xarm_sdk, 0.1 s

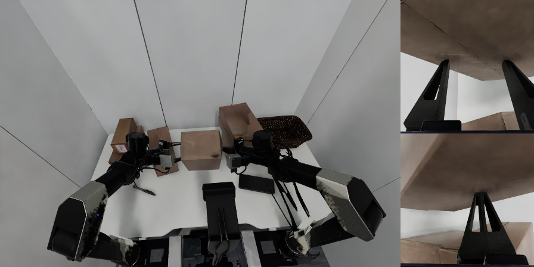R 300 -60 243, 54 77 -33, 54 -3 84, 0. L 304 107 238, 40 -85 -34, -64 0 -76, 57. Camera -106 36 799, 66 -2 -75, -6 -100 -3
right.set_servo_cartesian([300.0, -60.3, 243.4, 111.4, -25.7, 135.1])
right.set_gripper_position(0)
left.set_servo_cartesian([304.4, 106.6, 237.8, -113.8, -33.3, -141.0])
left.set_gripper_position(501)

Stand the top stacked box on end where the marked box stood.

right.set_servo_cartesian([273.5, -43.6, 189.0, 112.5, -28.2, 138.6])
left.set_servo_cartesian([276.5, 102.9, 181.6, -125.7, -44.4, -135.7])
left.set_gripper_position(505)
